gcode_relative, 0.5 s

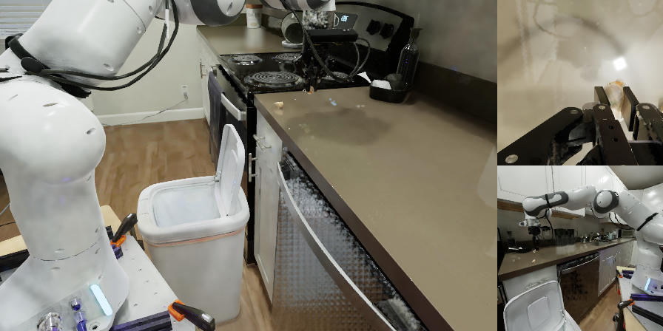R 753 161 76, 0 0 -100, -89 45 0, 18. Camera -26 -489 359, 55 68 -49, 78 -63 0

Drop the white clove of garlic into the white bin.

G91 G1 X0.0 Y-0.4 Z-0.3 A0.0 B0.0 C0.0 S0.0
